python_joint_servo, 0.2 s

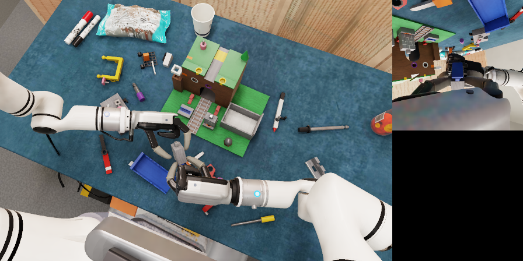R joints 65 -110 -31 -46 -118 101 -67, 224 28 158, 60 69 -40, -70 70 15, 21, tips -4 75 124, -2 120 131, -9 86 77, -27 86 72, -46 90 69. L joints -48 -89 13 -74 109 66 -71, 242 49 148, -60 -79 -13, 80 -59 -12, 35, tips -2 67 135, 0 125 142, 10 86 85, 28 87 81, 46 93 78. Camera 132 -46 767, 28 11 -95, 39 -92 0
right.servo_j([1.130, -1.927, -0.545, -0.810, -2.051, 1.757, -1.174])
right.gripper.move(0.021)
right.move_thumb(-0.004, 0.075, 0.124)
right.move_index(-0.002, 0.120, 0.131)
right.move_middle(-0.009, 0.086, 0.077)
right.move_ring(-0.027, 0.086, 0.072)
right.move_little(-0.046, 0.090, 0.069)
left.servo_j([-0.838, -1.553, 0.231, -1.294, 1.898, 1.160, -1.245])
left.gripper.move(0.035)
left.move_thumb(-0.002, 0.067, 0.135)
left.move_index(0.000, 0.125, 0.142)
left.move_middle(0.010, 0.086, 0.085)
left.move_ring(0.028, 0.087, 0.081)
left.move_little(0.046, 0.093, 0.078)

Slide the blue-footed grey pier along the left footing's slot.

right.gripper.move(0.000)
left.servo_j([-0.834, -1.559, 0.226, -1.311, 1.889, 1.147, -1.227])
left.gripper.move(0.034)
